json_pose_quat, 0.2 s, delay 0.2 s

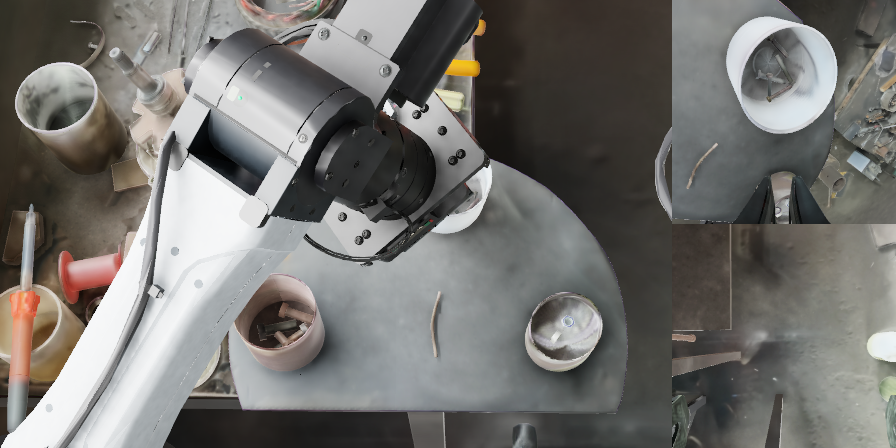R 277 -276 306, 47 0 -89, -2 -100 -1, 98. L 285 -1 314, 24 -31 -92, 51 -77 39, 10. Camera 3 -8 905, 41 12 -91, 3 -99 -11
{"right": {"position": [0.277, -0.276, 0.306], "rotation": [0.005, -0.971, 0.010, -0.240], "gripper": 0.098}, "left": {"position": [0.285, -0.001, 0.314], "rotation": [0.185, 0.937, 0.286, 0.073], "gripper": 0.010}}

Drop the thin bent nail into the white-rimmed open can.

{"right": {"rotation": [0.005, -0.971, 0.011, -0.240]}, "left": {"position": [0.226, 0.011, 0.252], "rotation": [0.036, 0.995, 0.069, 0.064], "gripper": 0.009}}
